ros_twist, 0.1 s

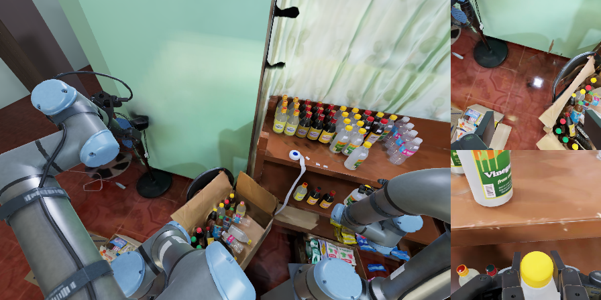R 392 -673 450, 78 -27 -57, -33 -95 0, 31. L 376 395 746, 48 0 -88, 2 -100 1, 88. Camera -109 41 1237, 68 -1 -74, 1 -100 3

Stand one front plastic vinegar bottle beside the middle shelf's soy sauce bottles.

right_twist: {linear: {x: -0.025, y: -0.071, z: -0.281}, angular: {x: 0.00, y: 0.00, z: 0.00}}
right_gripper: {position: 0.000}
left_twist: {linear: {x: 0.000, y: 0.000, z: 0.000}, angular: {x: 0.00, y: 0.00, z: 0.00}}
left_gripper: {position: 0.088}
